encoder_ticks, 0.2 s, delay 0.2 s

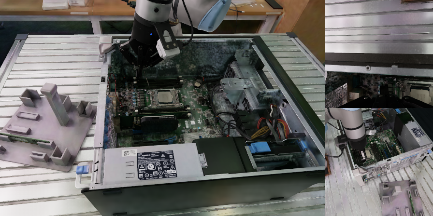R joints 50 -112 147 -131 -98 -40, 283 -111 101, -1 -17 -98, 1 98 -17, 1. Camera 749 -133 505, -63 13 -77, 13 99 7
2617,776,3723,560,933,1598,1

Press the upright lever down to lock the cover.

2652,759,3720,601,950,1635,0
